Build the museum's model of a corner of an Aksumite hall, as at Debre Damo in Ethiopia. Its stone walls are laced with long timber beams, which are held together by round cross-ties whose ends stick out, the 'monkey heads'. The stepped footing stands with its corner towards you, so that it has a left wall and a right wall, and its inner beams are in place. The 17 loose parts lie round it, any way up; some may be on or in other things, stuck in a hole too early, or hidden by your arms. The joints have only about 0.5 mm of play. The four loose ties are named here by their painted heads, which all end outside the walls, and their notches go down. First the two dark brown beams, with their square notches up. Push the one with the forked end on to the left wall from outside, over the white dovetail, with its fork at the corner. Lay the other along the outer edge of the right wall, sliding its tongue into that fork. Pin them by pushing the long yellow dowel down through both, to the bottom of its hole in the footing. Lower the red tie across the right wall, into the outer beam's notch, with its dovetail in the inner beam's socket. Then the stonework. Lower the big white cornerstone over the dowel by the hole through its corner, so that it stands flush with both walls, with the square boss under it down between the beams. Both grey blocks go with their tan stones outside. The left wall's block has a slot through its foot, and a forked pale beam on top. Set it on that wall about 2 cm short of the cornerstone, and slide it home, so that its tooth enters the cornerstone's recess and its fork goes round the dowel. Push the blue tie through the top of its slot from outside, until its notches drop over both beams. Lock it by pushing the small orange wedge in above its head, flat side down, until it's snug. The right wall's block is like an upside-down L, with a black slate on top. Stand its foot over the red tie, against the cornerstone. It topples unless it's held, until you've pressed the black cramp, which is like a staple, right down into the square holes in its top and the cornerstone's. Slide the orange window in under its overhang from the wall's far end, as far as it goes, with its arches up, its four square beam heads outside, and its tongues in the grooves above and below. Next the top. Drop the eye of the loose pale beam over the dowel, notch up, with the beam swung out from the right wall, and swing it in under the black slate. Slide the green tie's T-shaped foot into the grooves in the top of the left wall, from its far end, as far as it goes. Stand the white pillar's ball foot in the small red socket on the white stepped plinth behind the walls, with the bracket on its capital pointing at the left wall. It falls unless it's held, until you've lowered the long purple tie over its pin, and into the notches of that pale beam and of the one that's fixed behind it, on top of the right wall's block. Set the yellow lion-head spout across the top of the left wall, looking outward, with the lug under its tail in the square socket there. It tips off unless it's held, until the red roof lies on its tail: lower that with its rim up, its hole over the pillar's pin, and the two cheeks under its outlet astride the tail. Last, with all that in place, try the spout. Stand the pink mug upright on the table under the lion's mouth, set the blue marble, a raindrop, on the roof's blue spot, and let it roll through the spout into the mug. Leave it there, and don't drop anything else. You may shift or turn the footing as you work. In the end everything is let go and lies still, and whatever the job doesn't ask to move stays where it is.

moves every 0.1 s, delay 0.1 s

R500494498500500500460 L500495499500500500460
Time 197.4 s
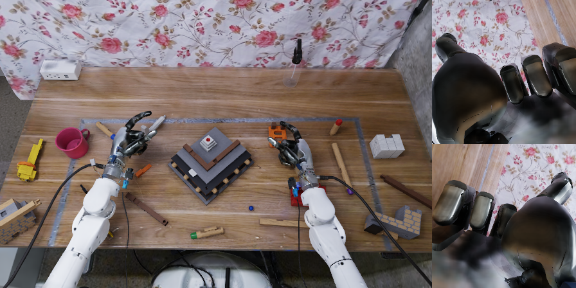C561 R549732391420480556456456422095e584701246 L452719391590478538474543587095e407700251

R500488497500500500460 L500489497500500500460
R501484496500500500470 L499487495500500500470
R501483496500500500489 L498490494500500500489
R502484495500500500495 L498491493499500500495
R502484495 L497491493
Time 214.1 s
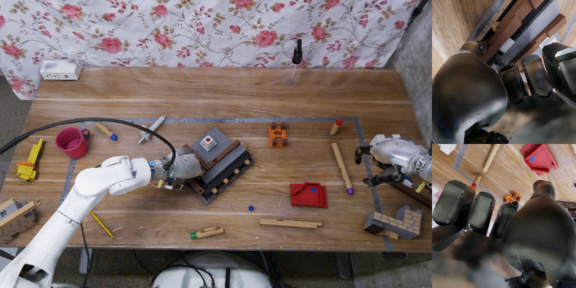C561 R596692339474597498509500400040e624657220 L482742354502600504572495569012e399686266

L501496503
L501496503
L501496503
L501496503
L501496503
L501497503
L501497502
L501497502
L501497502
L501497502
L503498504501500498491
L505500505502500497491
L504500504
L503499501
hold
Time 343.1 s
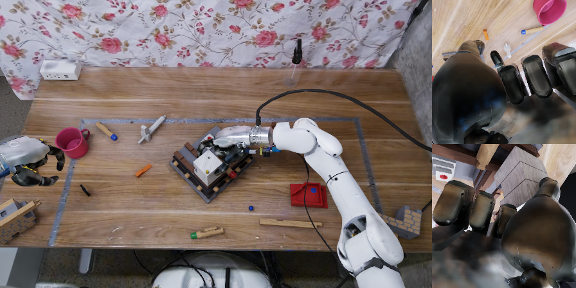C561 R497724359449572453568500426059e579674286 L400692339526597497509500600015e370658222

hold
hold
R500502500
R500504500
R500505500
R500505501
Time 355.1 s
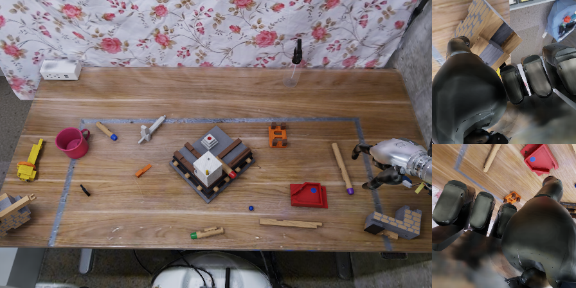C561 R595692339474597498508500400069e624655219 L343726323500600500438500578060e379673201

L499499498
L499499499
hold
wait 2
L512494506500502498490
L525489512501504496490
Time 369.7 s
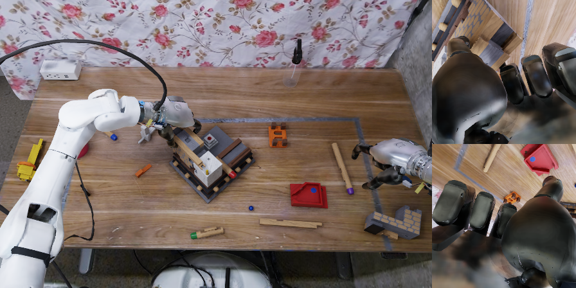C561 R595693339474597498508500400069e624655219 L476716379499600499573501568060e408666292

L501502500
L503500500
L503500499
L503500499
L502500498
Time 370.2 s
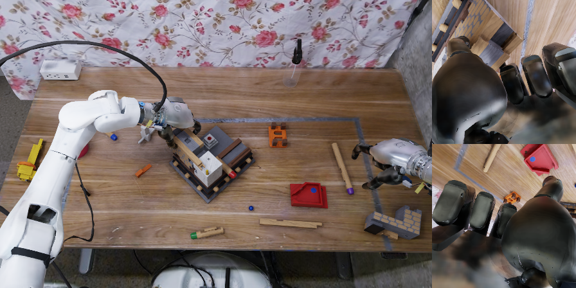C561 R595693339474597498508500400069e624655219 L476717379499600499573501568060e408667291

L501500498
L500500498
L498501500
L498500501
hold
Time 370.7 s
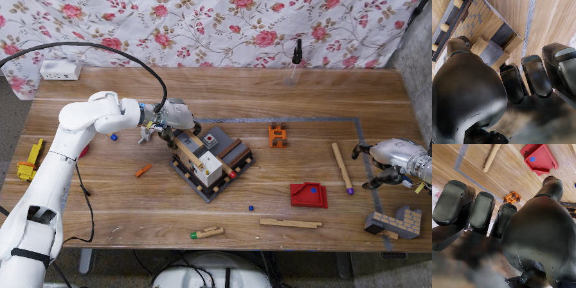C561 R595693339474597498508500400069e624655219 L476717379499600499573501568060e408667291

L499500502
L500500503
L501499503
L503497502
L504497502
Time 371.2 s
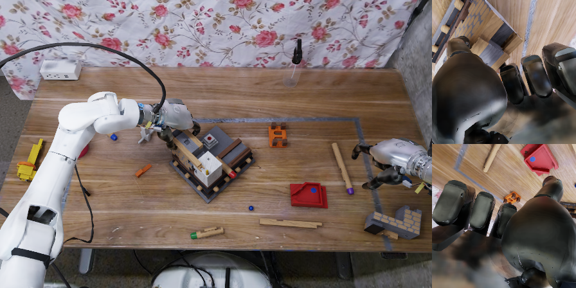C561 R595693339474597498508500400069e624655219 L475718379500600498573501569060e408667291

L503497501
L503498500
L502498499
L501498499
L499500499
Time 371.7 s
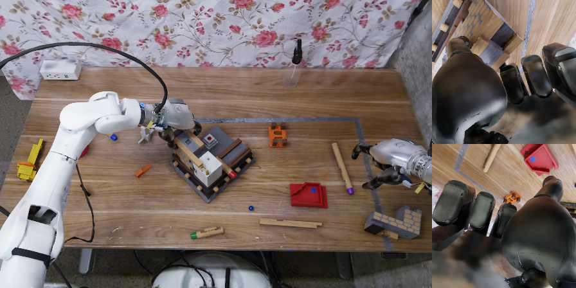C561 R595693339474597498508500400069e624655219 L476717379499600499573501568060e408667291

hold
L499500501
L499500501
L499500502
L501499503
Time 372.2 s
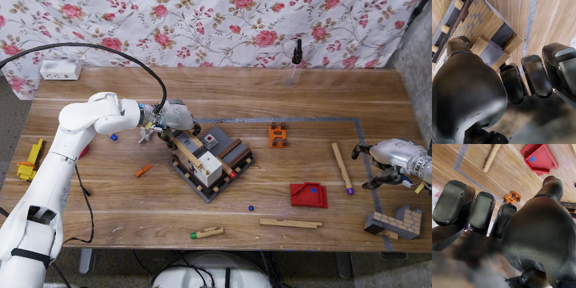C561 R595693339474597498508500400069e624655219 L476718379500600499573501568060e408667291

L501500502
hold
L501501501
L501502501
L501502500
hold
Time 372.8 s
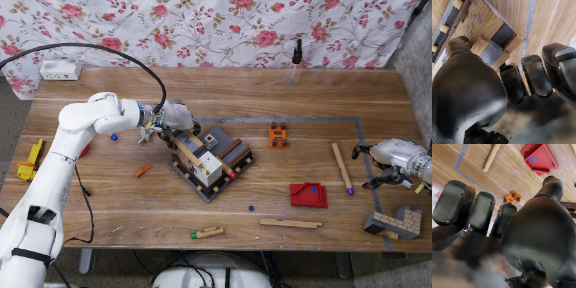C561 R595693339474597498508500400069e624655219 L476718379500600499573501568060e408667291

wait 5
L502501499
L503501498
L504501497
L504502496
L504502495
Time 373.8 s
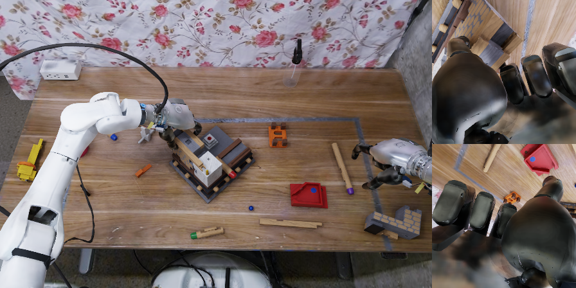C561 R595693339474597498508500400069e624655219 L476718379499600500573501569060e408668291

L505502494
L506502494
L507502494
L506502495
L505502495
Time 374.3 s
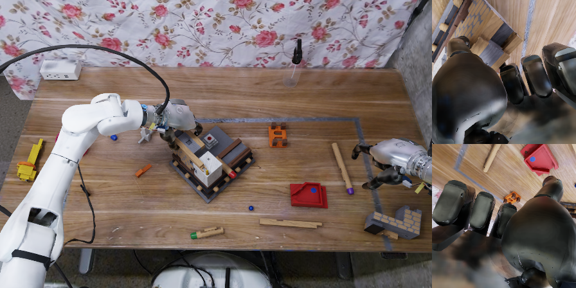C561 R595693339474597498508500400069e624655219 L477718379498600500572502569060e408668290

L505502495
L505502495
L505502495
L505502495
L505502496
L505502496
L505502496
L505502496
L504502496
L504502496
L504502496
L504502496
L504502496
L504502496
L503502497
L502501499
L502501498
L503501498
L503501498
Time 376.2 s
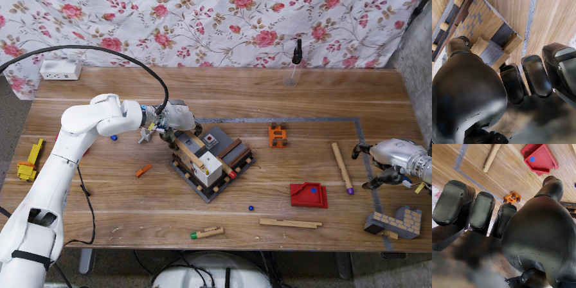C561 R595693339474597498508500400069e624655219 L477718378499600499572501569060e408669290

L503501498
L503501498
L503501498
L503501498
L503501498
L503501498
L503501498
L503501498
L503501498
L503501498
L502501499
L500501501
L499501502
L498501503
L498501503
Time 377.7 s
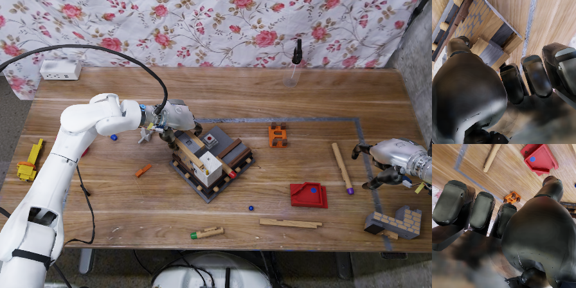C561 R595693339474597498508500400069e624655219 L477718378500600499573501568060e408668290

L499501502
L499501502
L499501502
L499501502
L499501502
L499501502
L499501502
L498501502
L498501502
L499501502
L499501502
L499501502
L499501503500500500490
L499501503
L499501502
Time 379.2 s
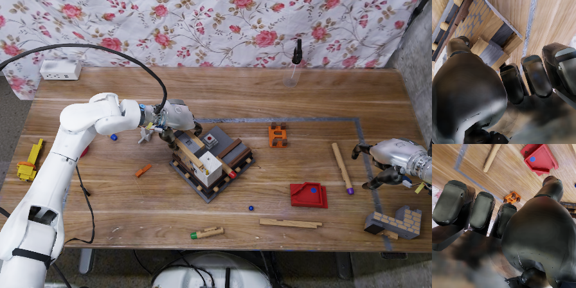C561 R595693339474597498508500400069e624655219 L477718379501600498573500568060e408668291

L499501502
L499501502
L499501502
L499501502
L498501502
L499501502
L499501502
L499501502
L499501502
L499501502
L498501502
L498501502
L500501502
L501501501
L501501501
L502501501
L502501500
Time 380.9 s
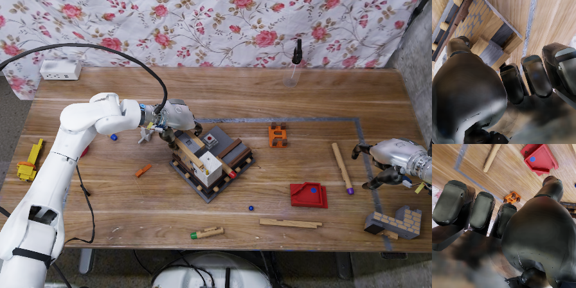C561 R596693339474597498508500400069e624655219 L477718379500600499573501568060e409668291

L501500500
L501500499
L500500499
L500501498
L500502498
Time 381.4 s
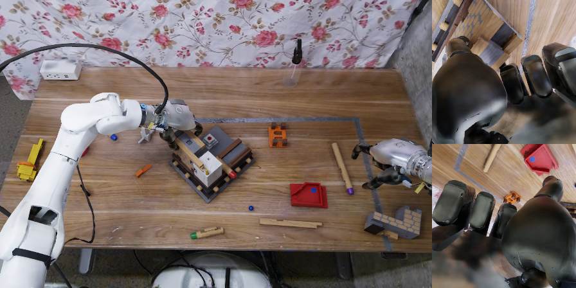C561 R596693339474597498508500400069e624655219 L477718379500600499573501568060e408668291

L500502498
L500503498
L501503499
L501503499
L502502500
L502502500
L502501500
L503500500
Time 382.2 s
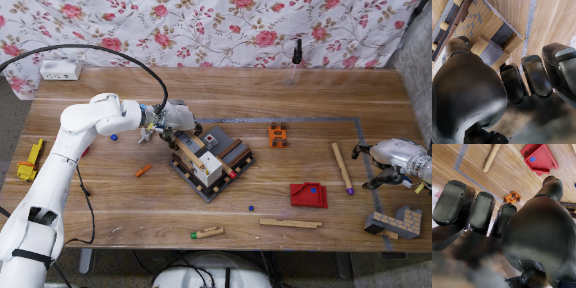C561 R596693339474597498508500400069e624655219 L477718378500600499573500568060e408668291

L502500499
L502500498
L501500498
L501501498
L500502497
L500502498
